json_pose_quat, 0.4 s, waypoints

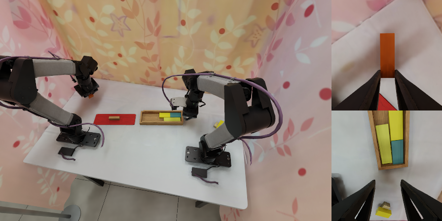R 187 -199 76, 4 13 -99, 100 4 4, 51. L 244 353 73, 21 32 -92, 82 -58 -1, 28. Camera -277 -162 707, 60 9 -80, 15 -99 0
{"right": {"position": [0.187, -0.199, 0.076], "rotation": [0.031, -0.691, -0.720, -0.059], "gripper": 0.051}, "left": {"position": [0.244, 0.353, 0.073], "rotation": [0.093, -0.871, -0.451, -0.171], "gripper": 0.028}}

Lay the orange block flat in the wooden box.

{"right": {"position": [0.181, -0.239, 0.081], "rotation": [0.022, -0.715, -0.697, -0.049], "gripper": 0.061}, "left": {"position": [0.235, 0.293, 0.092], "rotation": [0.045, -0.955, -0.239, -0.171], "gripper": 0.017}}
